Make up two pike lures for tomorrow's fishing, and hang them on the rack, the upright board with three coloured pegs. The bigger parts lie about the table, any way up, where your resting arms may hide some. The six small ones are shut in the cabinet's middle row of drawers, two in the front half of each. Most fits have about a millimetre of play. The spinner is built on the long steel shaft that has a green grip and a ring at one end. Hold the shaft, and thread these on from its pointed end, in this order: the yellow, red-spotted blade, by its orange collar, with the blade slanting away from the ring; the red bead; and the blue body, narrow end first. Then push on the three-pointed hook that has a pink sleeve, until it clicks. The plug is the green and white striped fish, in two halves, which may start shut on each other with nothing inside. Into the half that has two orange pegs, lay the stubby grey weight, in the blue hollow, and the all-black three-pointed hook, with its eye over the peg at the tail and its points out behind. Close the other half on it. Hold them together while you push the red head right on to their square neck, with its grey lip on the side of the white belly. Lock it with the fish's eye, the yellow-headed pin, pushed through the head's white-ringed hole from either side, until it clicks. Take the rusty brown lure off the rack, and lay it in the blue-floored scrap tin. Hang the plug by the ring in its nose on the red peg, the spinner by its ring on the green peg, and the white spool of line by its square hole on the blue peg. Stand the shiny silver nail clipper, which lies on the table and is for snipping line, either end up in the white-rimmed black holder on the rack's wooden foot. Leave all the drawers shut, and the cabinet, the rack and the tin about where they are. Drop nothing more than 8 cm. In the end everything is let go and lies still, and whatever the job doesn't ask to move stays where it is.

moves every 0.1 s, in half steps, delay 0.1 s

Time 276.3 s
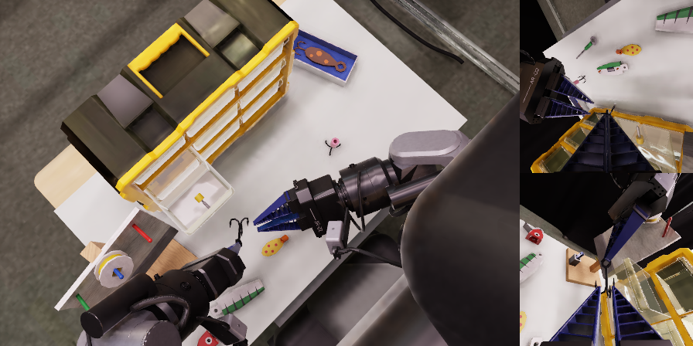C579 R498704265409517462462426555017e614646281 L492703258547578542425560472003e460626163

hold
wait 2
R490502493
R480504492
R477504493
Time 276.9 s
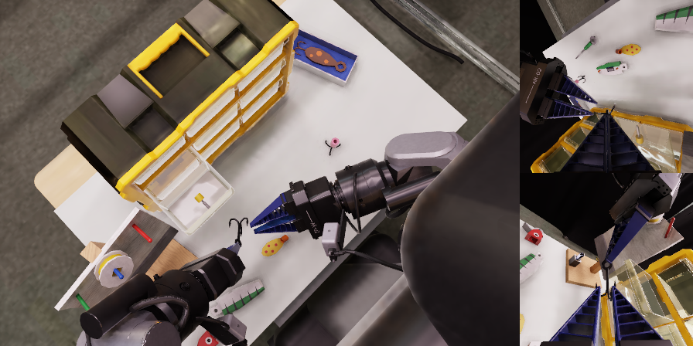C579 R496705264410518461462426555017e613647281 L492703258546578542425560472003e459626163

R487504496
R490502496
R490502496
R490502493500498500500
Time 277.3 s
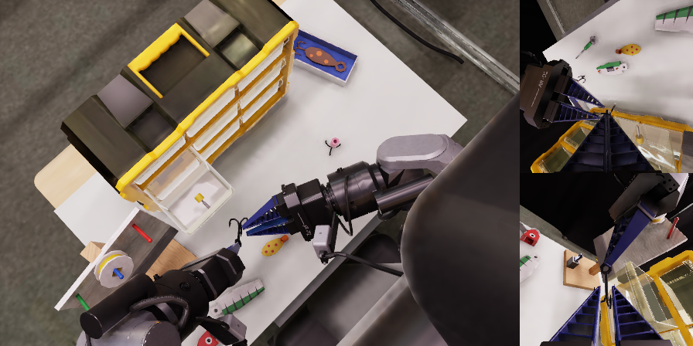C579 R493705263410518461462426555017e610648281 L492703258546578542425560472003e459626163

R491504495
R490502496
R490502496
R493502496
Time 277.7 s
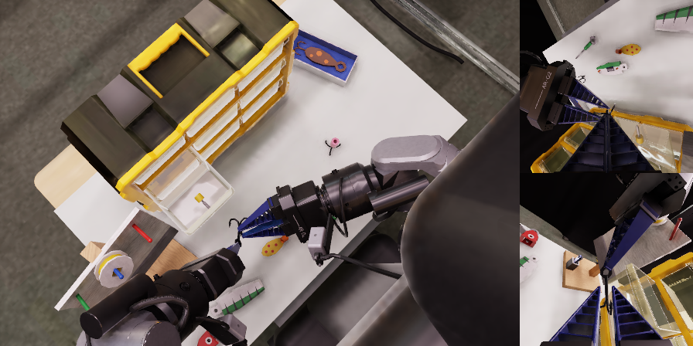C579 R491705262410518461462426555017e608649281 L492703258546578542425560472003e459626163

hold
hold
hold
R500500500500500500483
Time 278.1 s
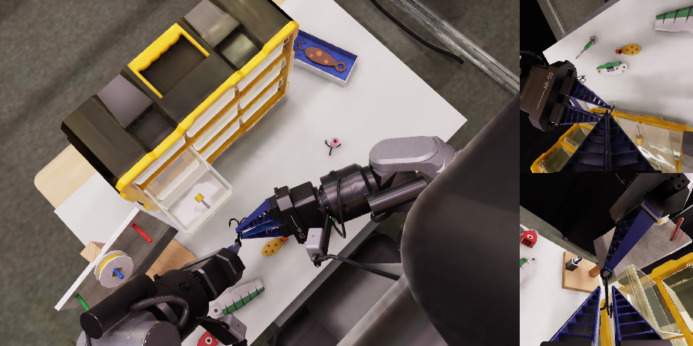C579 R491706262410518461462426555017e608649281 L492703258546578542425560472003e459626163

R500500500500500500483
R500502500500500500494
R501502501500500500494
R501502501500500500494
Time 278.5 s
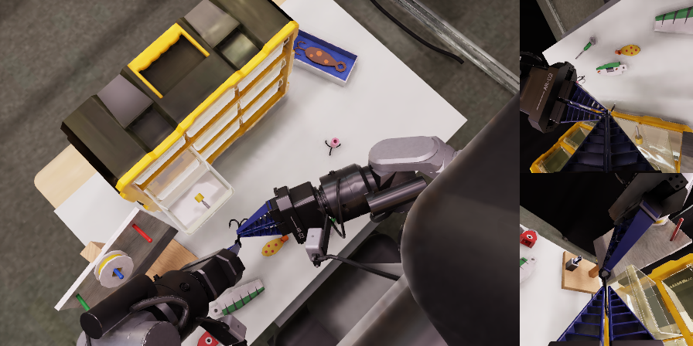C579 R490706262410517460462425555007e607649281 L492703257546578542425560472003e459626163

hold
hold
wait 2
L501500501500502500514
L501500501500502500509
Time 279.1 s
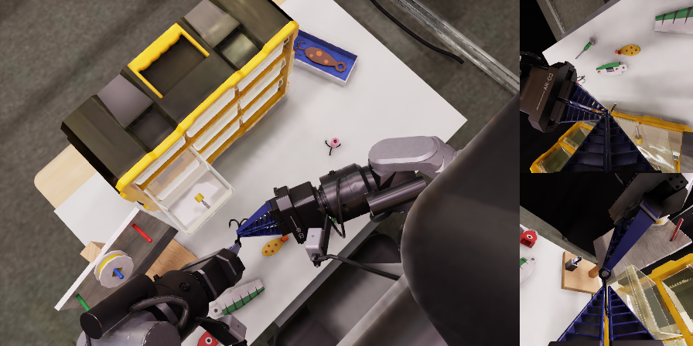C579 R490706262410517460462425554005e607649281 L492703257546578542425560472005e459626163

hold
L501504496
L501504496
L501502496
L501504496
L501504496
R503500503501508493497 L491486486
R506500505501514487497 L483470477
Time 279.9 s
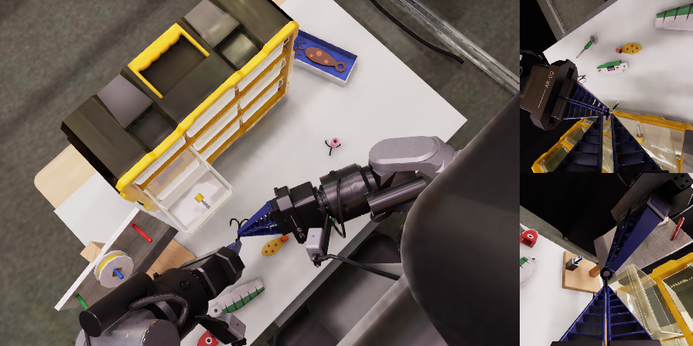C579 R491706262409519462461426555004e608649281 L491702258547578542425560472012e459625163

R525500514500520479497 L478464474
R541506532503528470497 L482464472
R561512543503526464497 L489480482
R572516549501522460497 L498496493
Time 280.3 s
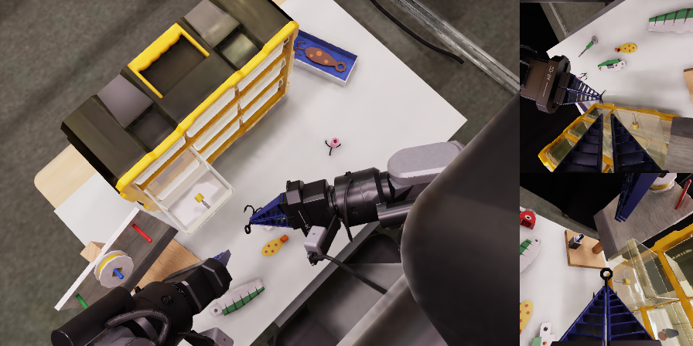C579 R498709269410537479458433562004e617643286 L487695253546578542425560472012e457619159

R573526556504518457497 L504502496
R572532552502514456497 L503502497
R566546549504512455497 L503502497
R559552546506508454497 L503502497
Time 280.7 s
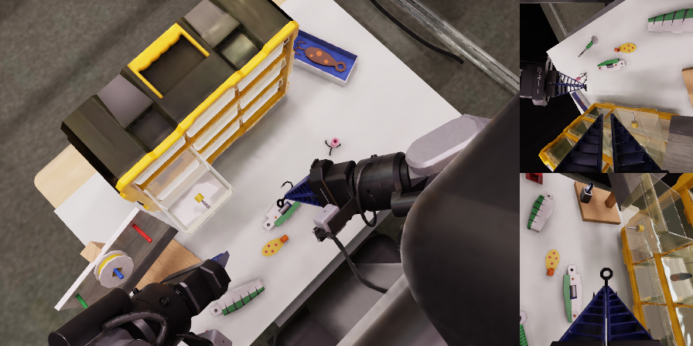C579 R514717282425566493448449568004e617634307 L487694253546578542425560472012e457618159

R547562538505506453497 L501502496
R538570535505504453497 L501502496
R522574526507502457497 L503502497
R515576519508502459497 L503502497
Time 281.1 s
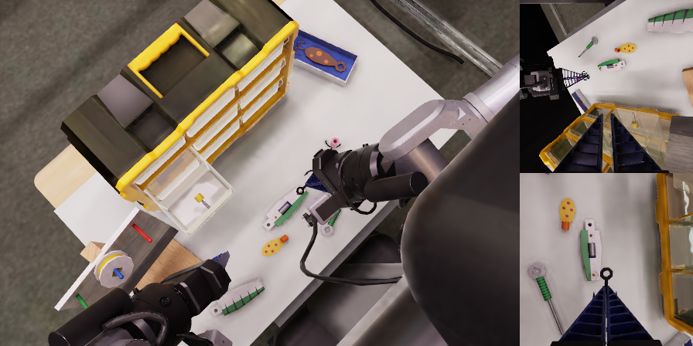C579 R525731289453588498436467570004e604632317 L487694253547578542425560472012e457618159

R505564510506500476497
R499552510504500490497
R503530506
R499508504
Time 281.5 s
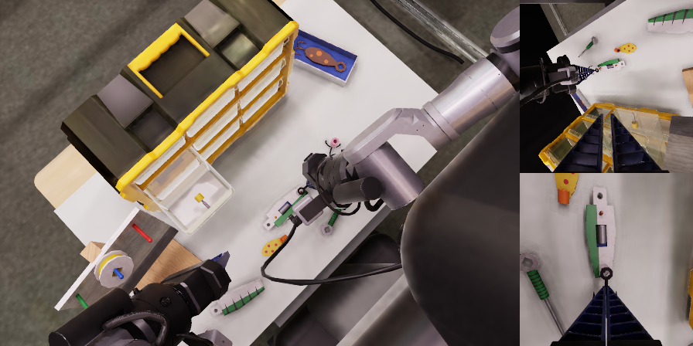C579 R526743291468595501432476570004e592637315 L487694253547578542425560472012e457618159

hold
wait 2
R501504499498494496497
R503506497497488492497
R499506501500492494497
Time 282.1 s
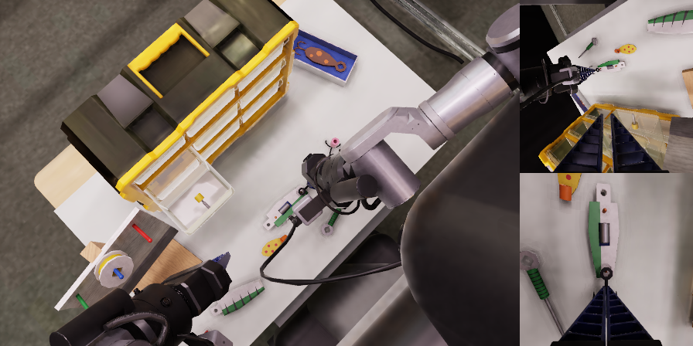C579 R527744291470595499430479568004e591637316 L487695253547578541425560472012e457618159

R496506502
R500510500
R501510501
R500508500
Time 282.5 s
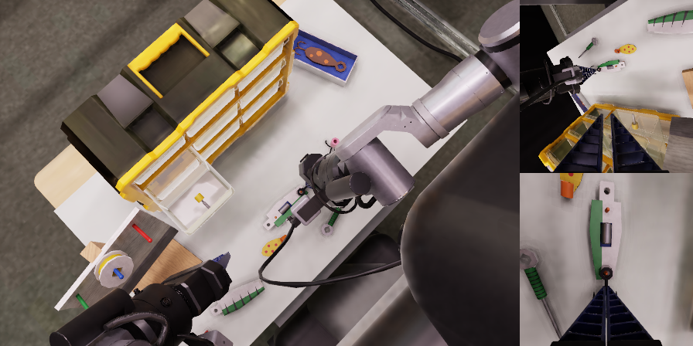C579 R526746291472596499428480566004e589637316 L487695253547578541425560472012e457618159

R500508500
R500510500
R501508499
R501504499
